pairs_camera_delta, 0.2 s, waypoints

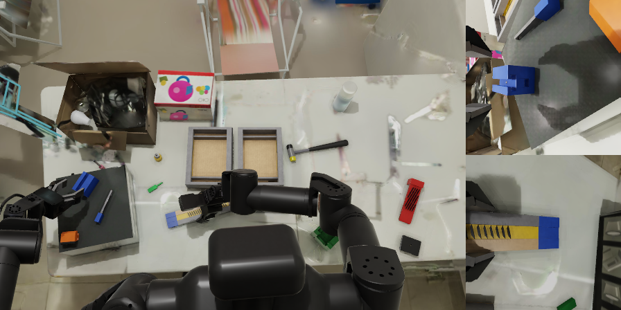R -121 199 1294, -47 43 77, -30 -90 32, 50. L -492 102 1136, 34 -36 87, -89 -42 17, 58. Camera 1308, -1 -33 -94

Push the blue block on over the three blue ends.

R: grip=-7 | L: position x=+10 y=-10 z=+25 rotation rx=+0.2 ry=-0.1 rz=+0.3 grip=+1
